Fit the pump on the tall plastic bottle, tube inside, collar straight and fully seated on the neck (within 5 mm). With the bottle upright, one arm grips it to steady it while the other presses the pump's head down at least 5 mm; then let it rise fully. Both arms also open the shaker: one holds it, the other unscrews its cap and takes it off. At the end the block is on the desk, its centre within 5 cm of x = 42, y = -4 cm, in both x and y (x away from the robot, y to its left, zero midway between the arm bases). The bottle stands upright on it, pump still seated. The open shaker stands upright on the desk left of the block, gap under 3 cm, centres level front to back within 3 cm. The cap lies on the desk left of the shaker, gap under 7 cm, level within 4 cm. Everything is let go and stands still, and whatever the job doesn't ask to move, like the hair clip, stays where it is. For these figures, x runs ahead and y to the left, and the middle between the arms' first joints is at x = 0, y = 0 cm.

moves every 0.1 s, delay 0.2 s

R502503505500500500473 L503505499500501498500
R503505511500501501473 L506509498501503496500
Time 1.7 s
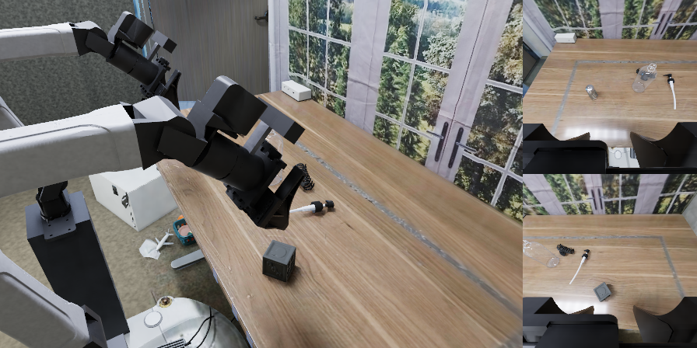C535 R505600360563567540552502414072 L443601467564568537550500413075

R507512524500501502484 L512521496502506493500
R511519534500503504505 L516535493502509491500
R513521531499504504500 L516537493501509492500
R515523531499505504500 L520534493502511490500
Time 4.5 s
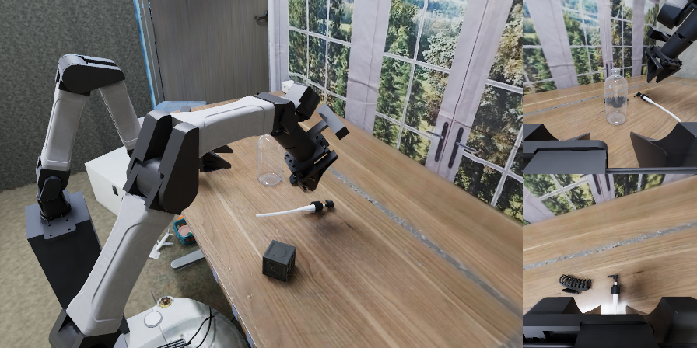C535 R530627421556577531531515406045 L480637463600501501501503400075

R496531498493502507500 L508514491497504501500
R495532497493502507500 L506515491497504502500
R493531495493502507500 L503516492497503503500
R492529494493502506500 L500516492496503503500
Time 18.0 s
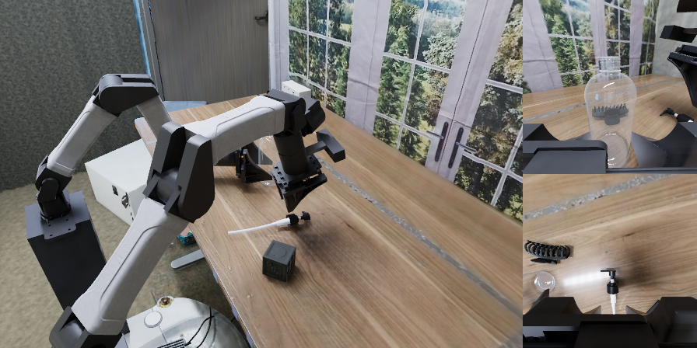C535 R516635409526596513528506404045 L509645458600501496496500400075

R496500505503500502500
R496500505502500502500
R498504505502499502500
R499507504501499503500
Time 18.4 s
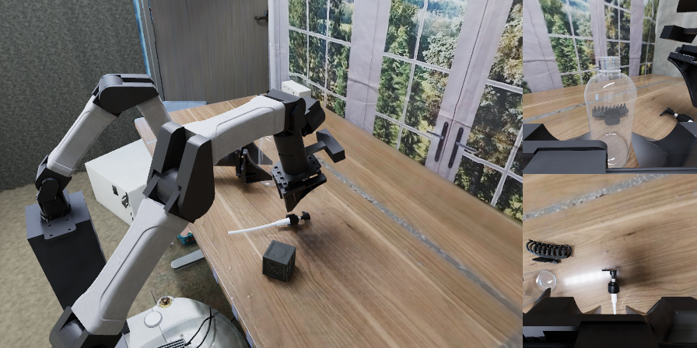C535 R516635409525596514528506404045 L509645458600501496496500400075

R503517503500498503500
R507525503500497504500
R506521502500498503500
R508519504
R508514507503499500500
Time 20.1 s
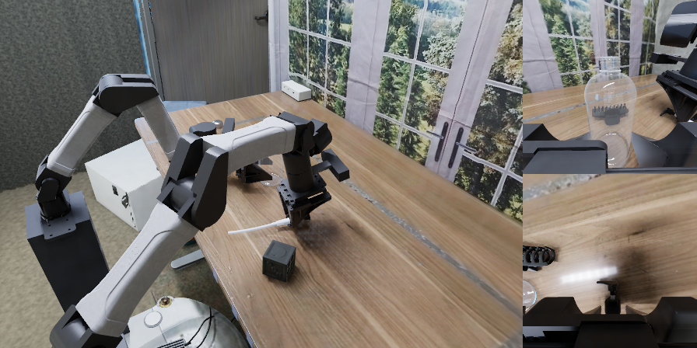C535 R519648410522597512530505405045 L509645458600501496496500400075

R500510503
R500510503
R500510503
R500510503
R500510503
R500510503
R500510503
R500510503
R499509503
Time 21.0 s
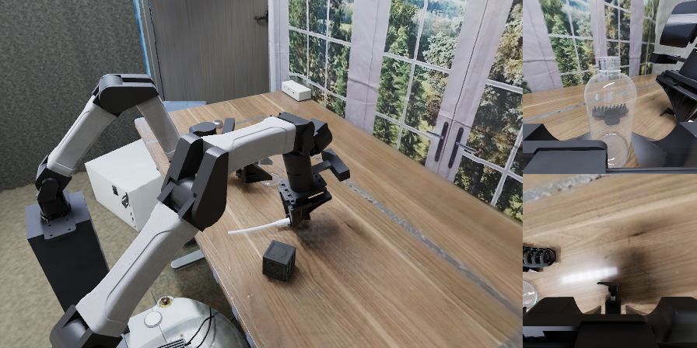C535 R520648411522597512530505405045 L509645458600501496496500400075

R499506502
R500502502
R500501502
R500501502
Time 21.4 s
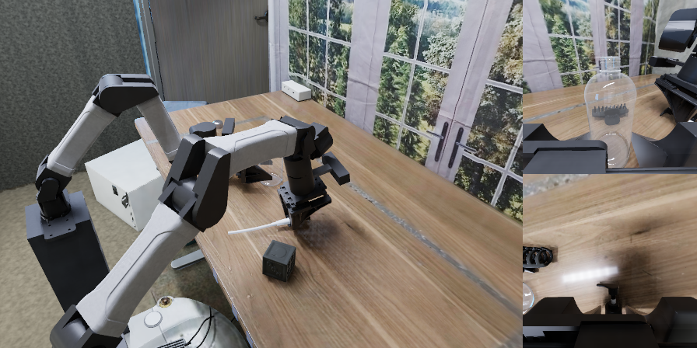C535 R519650411521597513530506405045 L509645458600501496496500400075

R500501502
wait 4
R500501501501500500465 L500500500499500500482
R500501501500500500465 L500500500500500500482
R500500500500500500477 L500500500500500500490
R500499500500500499484 L500500500499500500491
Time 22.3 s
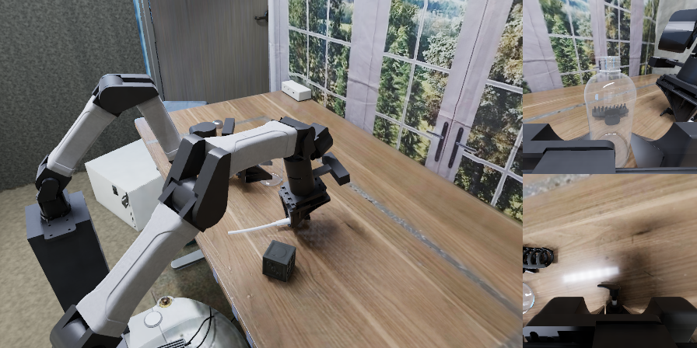C535 R519650411521597514530507405030 L509645458600501496496500400067

R500499500500500499484 L500500500500500500491
R500499500500500500484 L500500500500500500491
R499494499 L500499500
R499490499 L500498500
R498475501502498498490
R497460502505497496490
R497460502504497496490
R497447505508495494490
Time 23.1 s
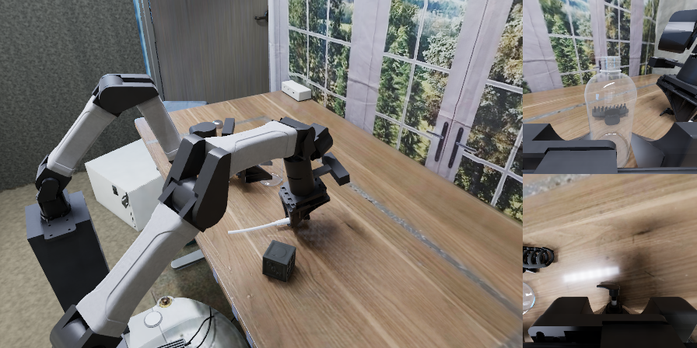C535 R519650411521597514531507405027 L509645458600501496496500400066

R496433508511493491490
R496420511514492489490
R497430510513494490490
R499433512514493489490
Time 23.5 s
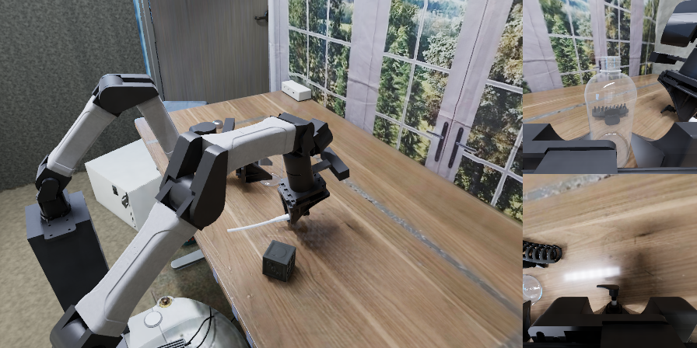C535 R519645412521596518535510407027 L509645458600501496496500400066

R497438512514492490490
R496440512513491490490
R495433514515490488490
R495426516517490487490
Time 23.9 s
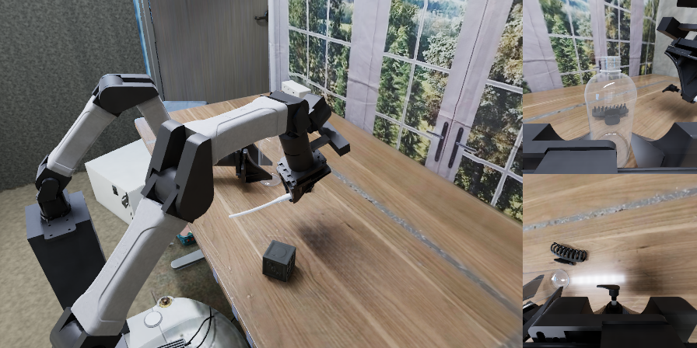C535 R519632414527592529541517410027 L509645458600501496496500400066

R494425517518490486490
R493424518519489486490
R492424520519488486490
R491433518517489487490
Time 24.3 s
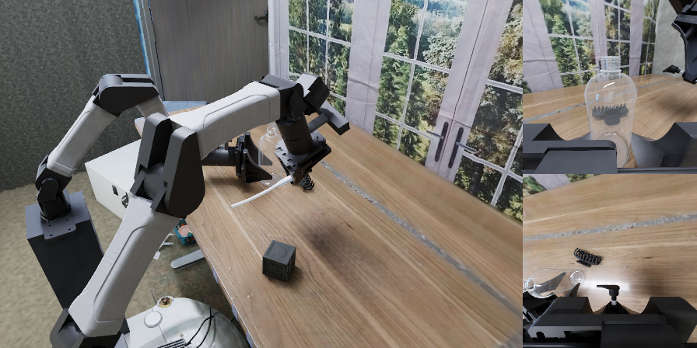C535 R520620417531585542550523416027 L509645458600501496496500400066

R489432519518489487490
R489425520520488485490
R489427518518489486490
R488425519519488485490
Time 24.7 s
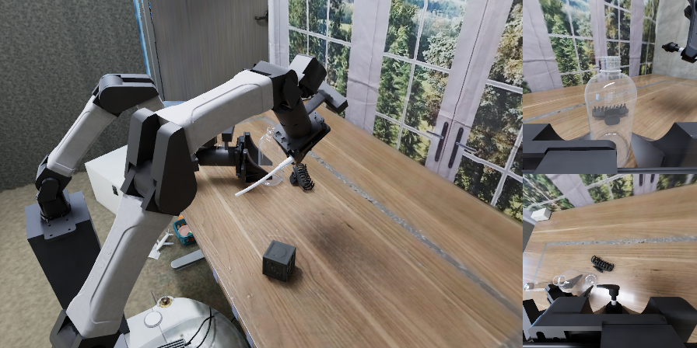C535 R519609422533577555559529424027 L509645458600501496496500400066

R487424520520487484490
R487431517518489486490
R486423518521489484490
R485418520523487483490
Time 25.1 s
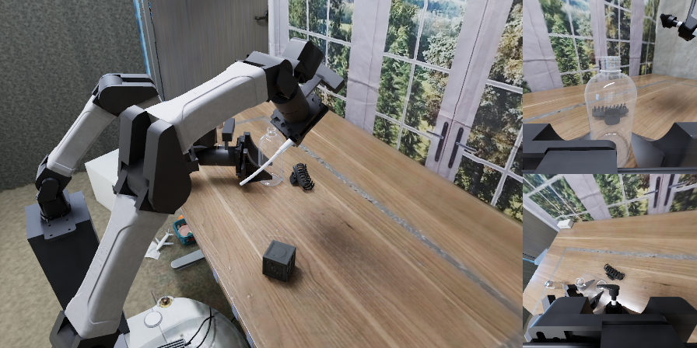C535 R519600427532567566568532434027 L509645458600501496496500400066

R486427516520490485490
R486441510515492488490
R484443512515491488490
R482439516518489486490
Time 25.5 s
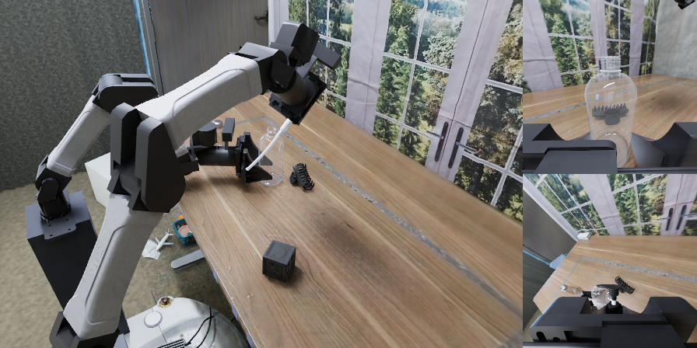C535 R519589432532553578577534445027 L509645458600501496496500400066

R481433520521486484490
R479429522523485482490
R479428523525484481490
R478430524526484481490
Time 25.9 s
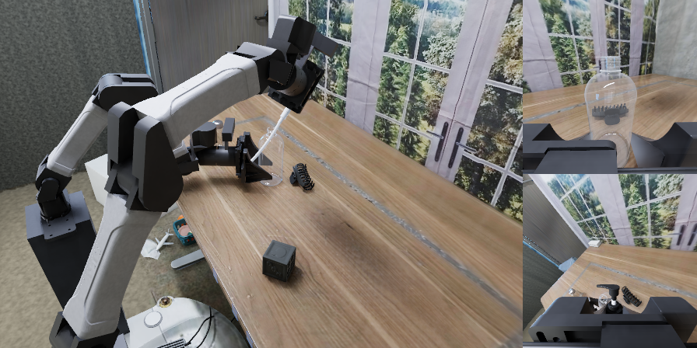C535 R518582437528542586584534457027 L509645458600501496496500400066

R477434523526484481490
R476435523526484481490
R476439523526484481490
R476441523526484481490
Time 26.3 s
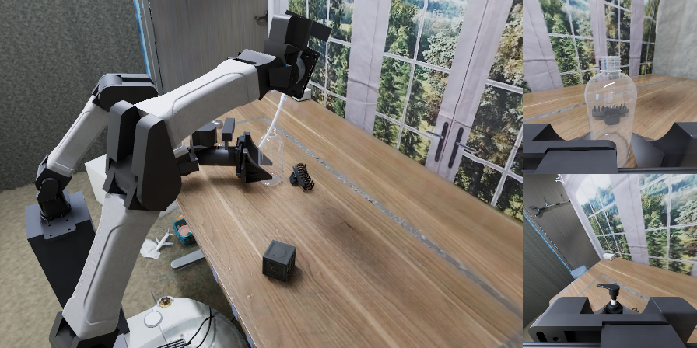C535 R517574446520521596592529474027 L509645458600501496496500400066

R477453523525484482490
R479467524523484484490
R482487525521484487490
R484499523518485490490
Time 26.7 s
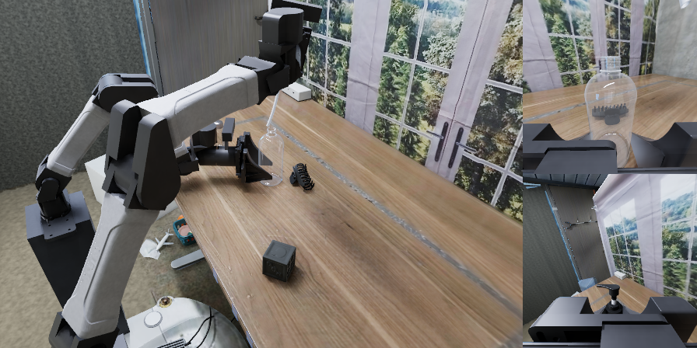C535 R513561452507496600599515493027 L509645458600501496496500400066

R485501516513488493490
R485496510511491495490
R484488504510493495490
R484487503509494496490
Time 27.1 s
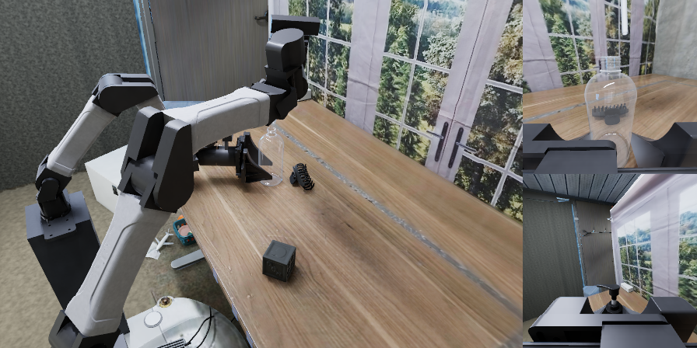C535 R513565459495483598600506506027 L509645458600501496496500400066

R485492503508494497490
R487496504505495499490
R489502504503496500490
R490505504502497501490
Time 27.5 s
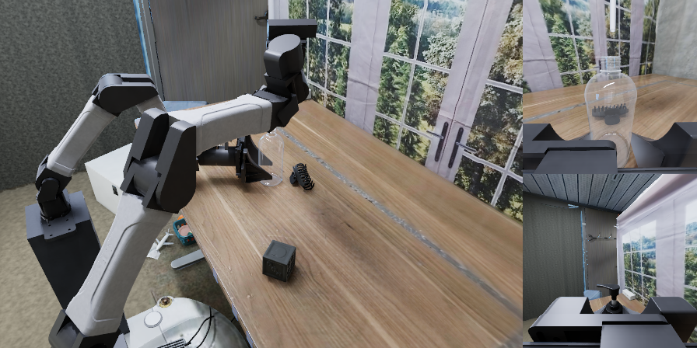C535 R511564459490475596599499510027 L509645458600501496496500400066

R490503504502497502490
R490499503501497502490
R490495503501497502490
R490494503
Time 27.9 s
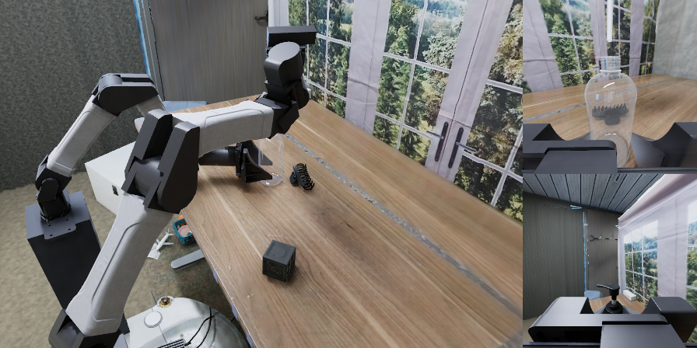C535 R511566459489474596599499511027 L509645458600501496496500400066

R491494503
R491494503
R491494503
R491494503
R491494503
R491494503
R491494503
R491494503
R492494503
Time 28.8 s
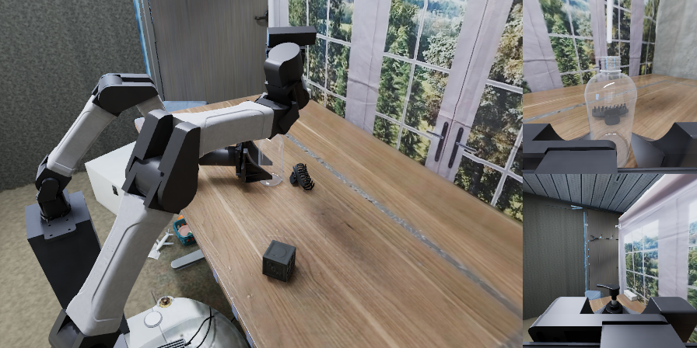C535 R511566459488474596599499512027 L509645458600501496496500400066

R494494502
R497495500
R500495499
R500495499
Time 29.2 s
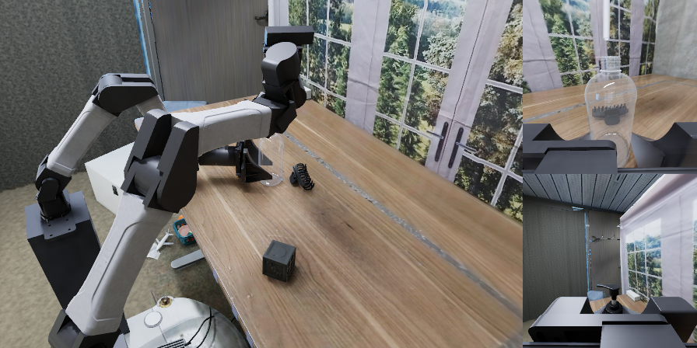C535 R509566460487474596599501514027 L509645458600501496496500400066

R500495499
R500495499
R501495499
R501495499
R501495499
R501495499
R501495499
R500495499
R500495499
R501496499
R501497499
R501498499500501499490
R501500499
R501502499499501499490
R500504499
R501507499498501498490
R501511499
R501517499
R501522499
R500528499
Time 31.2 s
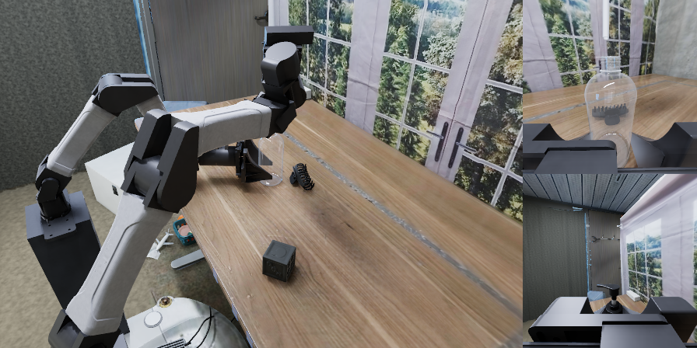C535 R508566460487474596599501514027 L509644458600501496496500400066

R500528499
R499532498
R498535498501500497490
R498538499501500497490
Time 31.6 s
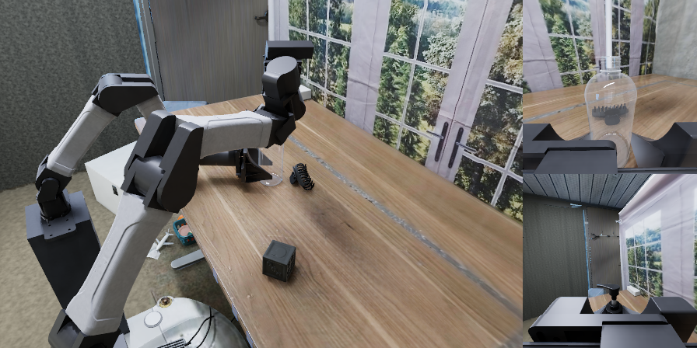C535 R509575460487476596599503514027 L509644458600501496496500400066

R498537500501501497490
R499531500
R498527500
R498522500
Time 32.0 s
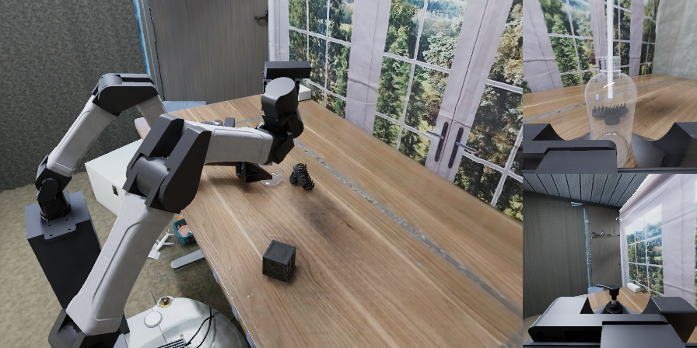C535 R508585460487476596599502514027 L509644458600501496496500400066

R497521500
R498521500
R498521500
R498520500
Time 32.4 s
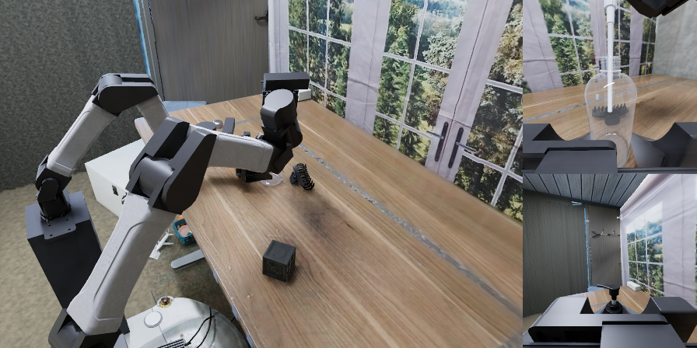C535 R508589460487475596599501514027 L509644458600501496496500400066

R498519500
R498519500
R498520500
R498519500
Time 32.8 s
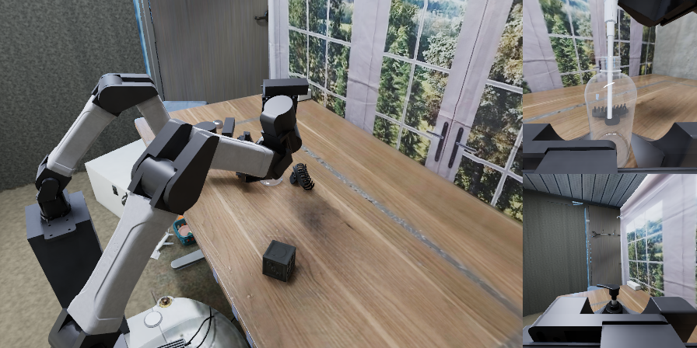C535 R508592460487474596599501514027 L509644458600501496496500400066

R498516500
R498514500
R498512500
R498512500
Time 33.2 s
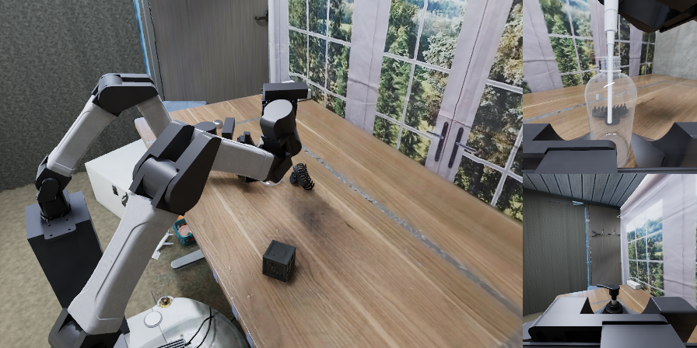C535 R508594460486474596599500514027 L509644458600501496496500400066

R498513500
R498513500
R498513500
R498513500
R498513500
R498510501
R499505501
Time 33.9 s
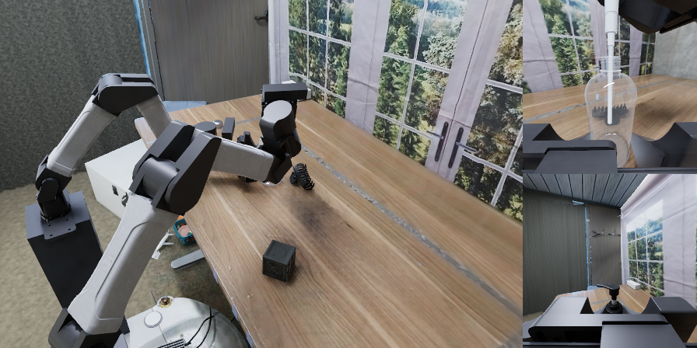C535 R507595460486475596599500514027 L509644458600501496496500400066

hold
hold
R502501500
R502501500
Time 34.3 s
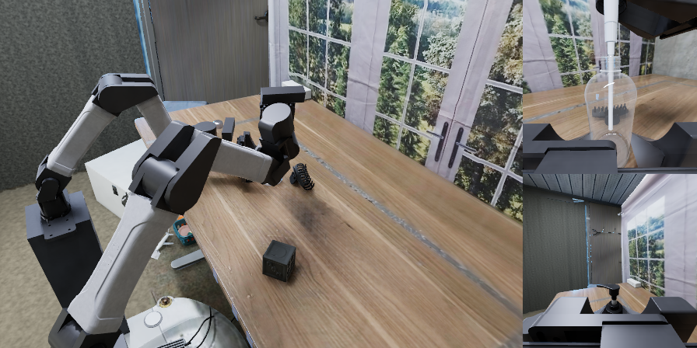C535 R507597460486476596599500514027 L509644458600501496496500400066

R502501499
R502501499
R502501500
R502501500
R502501499
R502501500
R502501500
hold
R502501499
R502501499
R502501500
R502502500
R502504501
R503507501
R502512501
R502515501
R502518501
R502520500
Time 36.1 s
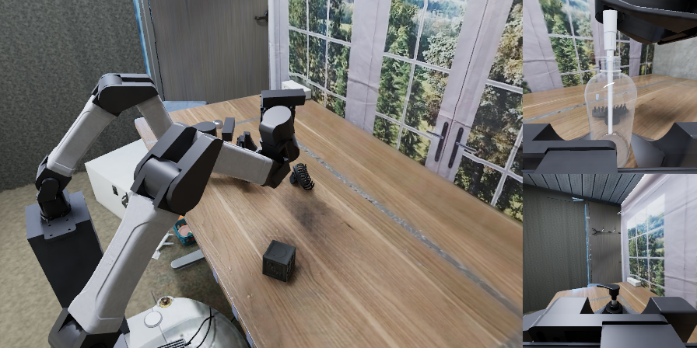C535 R507599460486476596599500514027 L509644458600501496496500400066

R501520500
R501519500
R501516500
R501513500
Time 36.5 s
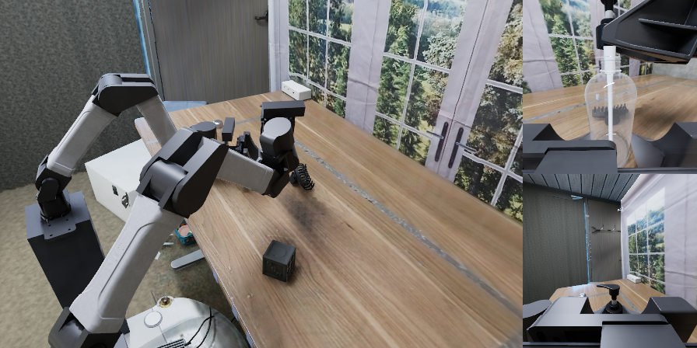C535 R507606460486477596599501514027 L509644458600501496496500400066

R501513500
R501516500
R501519500498500502490
R501522500497500503490
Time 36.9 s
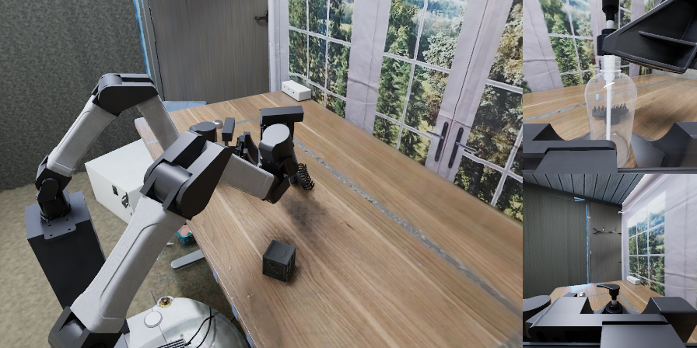C535 R507608460486474595599497514027 L509644458600501496496500400066

R502521500496500503490
R502517500496500503490
R501505500497500502490
R501499500
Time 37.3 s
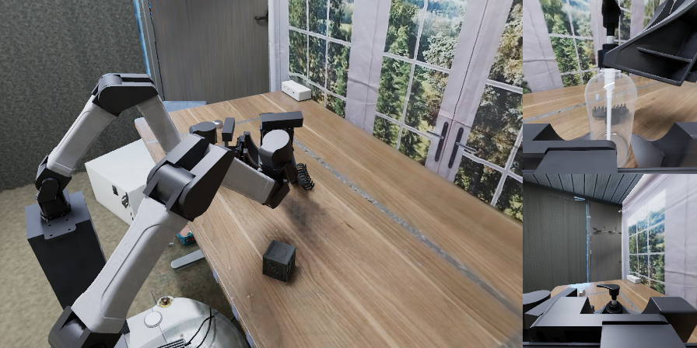C535 R507611460486474596599498514027 L509645458600501496496500400066

hold
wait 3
R501499500498500502518
R501499500498500502518
R501499500498500502515
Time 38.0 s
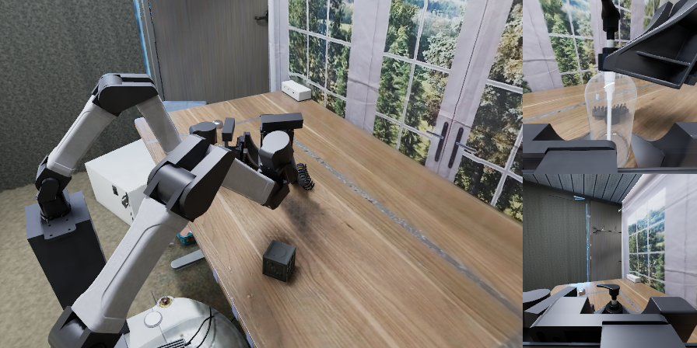C535 R507612460486475596599498514028 L509645458600501496496500400066

R500496499
R500493499
R500493499
R500492499
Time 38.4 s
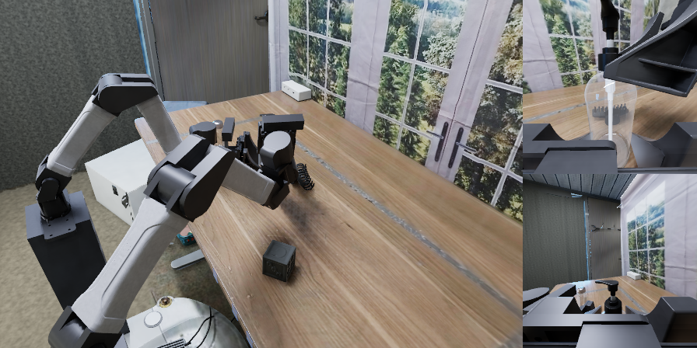C535 R507614461487477596599500514044 L509644458600501496496500400066

R500492499
R500492495500500499500
R501491490499499499500
R502488481496498498500
R502485474494497498500
R502476475489494497500
R503466480487493496500
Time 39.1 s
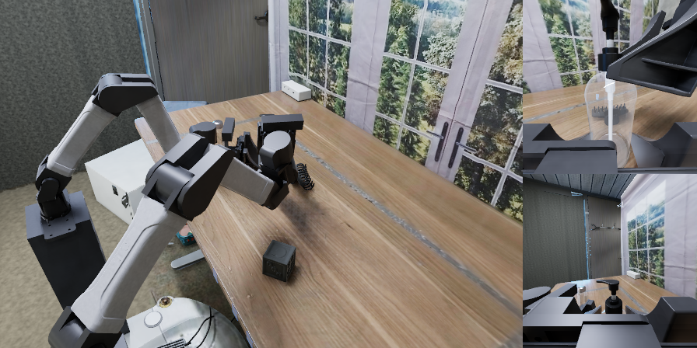C535 R507614459486479597599500514044 L509644458600501496496500400066

R503454488485492494500
R502444494485491493500
R499442501486492493460
R496449503487493495460
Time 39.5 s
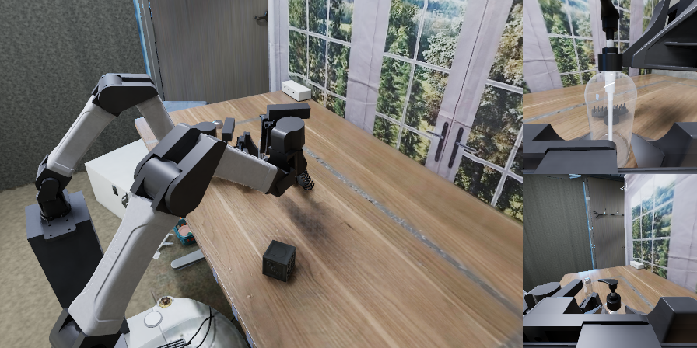C535 R508610454480495598598503520044 L509644458600501496496500400066

R493467506490495497470
R492483509492497500492
R493504508493498502500
R493519511494498504500
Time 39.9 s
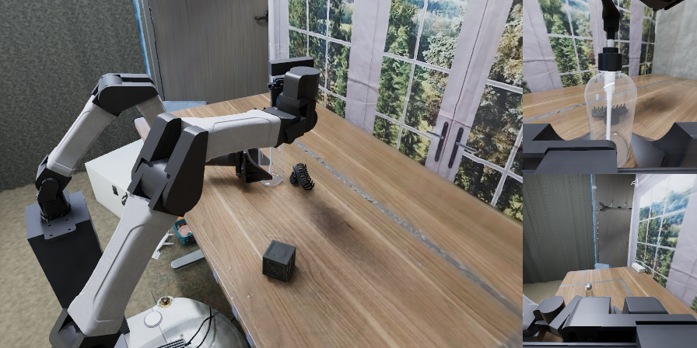C535 R510590456475504597597496525000 L509644458600501496496500400066

R497525512495499504500
R501522510497500502500
R503515508
R503505506
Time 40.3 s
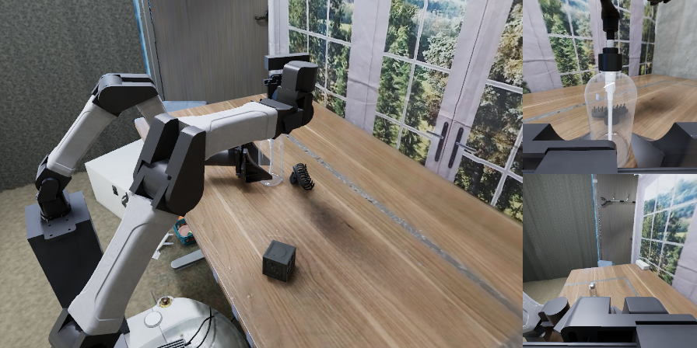C535 R507594458472509596596501528000 L509644458600501496496500400066

R503504505
R503507505
R503510504501501499500
R504511504
R504509504502501498500
